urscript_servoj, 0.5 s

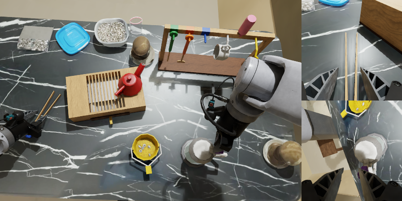R joints 49 -51 -76 -112 76 39 58, 239 -209 208, -46 15 -88, 80 -35 -48, 26. L joints 29 -5 28 -91 -74 -14 -8, 356 392 10, 65 -29 -70, -41 -91 1, 40. Camera 164 3 854, 30 -3 -95, 3 -100 4
servoj([0.8539, -0.8969, -1.3221, -1.9551, 1.3310, 0.6855, 1.0171]) # right
rq_move(174) # right
servoj([0.5100, -0.0886, 0.4919, -1.5826, -1.2927, -0.2368, -0.1480]) # left
rq_move(132) # left

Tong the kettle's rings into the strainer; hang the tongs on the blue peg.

rq_move(220) # left
